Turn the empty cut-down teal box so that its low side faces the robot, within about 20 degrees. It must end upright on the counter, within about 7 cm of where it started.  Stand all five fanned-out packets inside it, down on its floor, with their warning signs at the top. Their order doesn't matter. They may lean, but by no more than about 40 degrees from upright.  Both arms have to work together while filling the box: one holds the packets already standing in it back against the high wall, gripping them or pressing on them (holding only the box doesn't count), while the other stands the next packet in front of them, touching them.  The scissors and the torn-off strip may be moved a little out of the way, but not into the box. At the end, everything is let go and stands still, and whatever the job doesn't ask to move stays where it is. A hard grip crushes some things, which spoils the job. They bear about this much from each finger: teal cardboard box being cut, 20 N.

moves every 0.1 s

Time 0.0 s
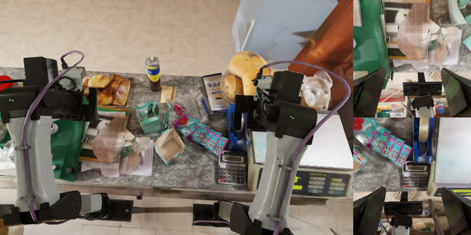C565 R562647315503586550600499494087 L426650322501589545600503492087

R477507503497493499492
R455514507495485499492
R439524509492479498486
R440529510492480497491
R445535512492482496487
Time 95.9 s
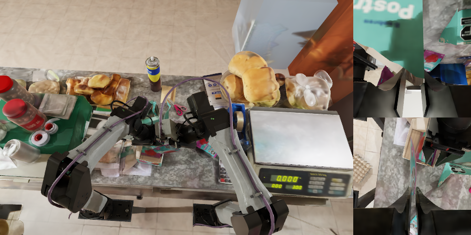C565 R501671303431572492488499599006 L489700314536593493515502599022

R501501498 L498500499
R501501498 L498500499
R505494497 L498500499
R508487496 L498500499
R513482494499501504495
R517478494499502508495
R513484492498503513495
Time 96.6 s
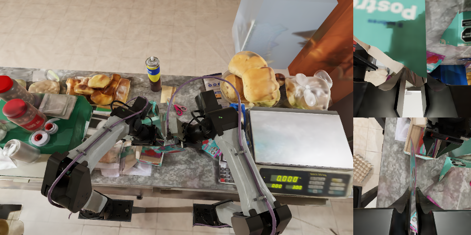C565 R507668302430571494491499600006 L489700314535593492514503599022

R505487490497503518495
R498491490497502521495 L502499500
R496497490495502522495 L503499500
R495499493495503523495 L506499500
R494500494496503523495 L509499500501501500500
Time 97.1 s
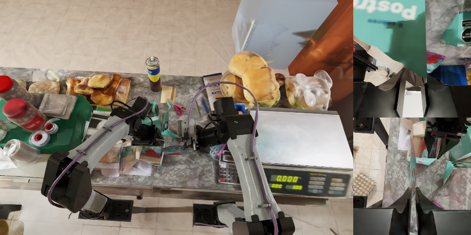C565 R510668299418557497498503600006 L489700314534594492515503599022

R493500497498504524495 L514499500
R491501500500504524495 L518499501501502499500
R491498503501502519495 L522498503
R492495504502501514495 L524497505502502499500
R493492506503500510495 L526496506502502498500
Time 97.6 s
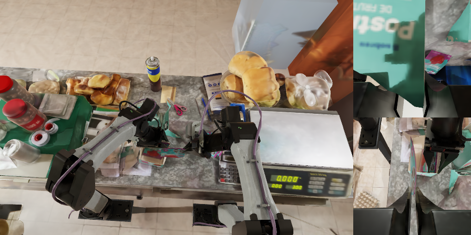C565 R510670298409542499501505600006 L495701312533594490518504598022

R494494504501500508495 L526496506502501498500
R495495503500500507495 L525497505502501498500
R496496502500500506495 L525497505
R497498502500500505495 L523498505502501498500
R498499502499500503495 L521498505502501497500
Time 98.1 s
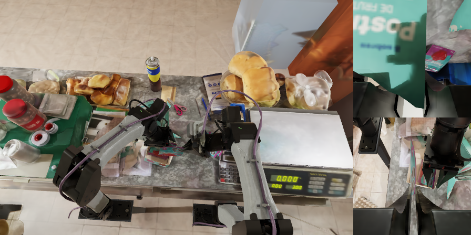C565 R509668299407537500501504600006 L502700312532594489521504598022

L517498505502501497500
L515499505502502497500
R500502501 L513498506502501497500
R500502501 L511498506502501497500
L510499505501501497500
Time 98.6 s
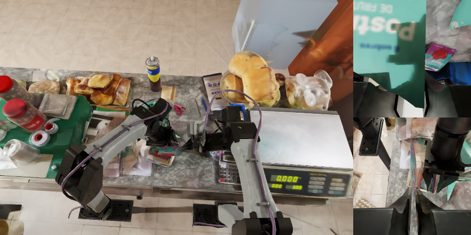C565 R508668299407536499501504600006 L503700312532594489522504598022

L510499505501501497500
L510499505501501497500
L509499504501501497500
L507499502
L506499501
